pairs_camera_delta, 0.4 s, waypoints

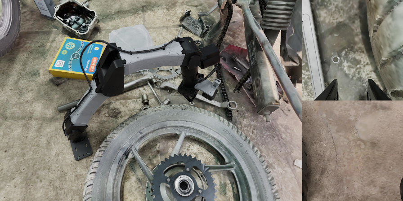R 303 552 219, 42 27 87, 43 78 -45, 98. L 166 -17 783, 23 60 77, -50 75 -43, 32. Camera 771, 0 -51 -86

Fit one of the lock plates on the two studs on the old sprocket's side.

R: position x=+0 y=+0 z=+0 | L: position x=+21 y=+9 z=+47 rotation rx=+0.7 ry=-0.8 rz=-3.3 grip=-1
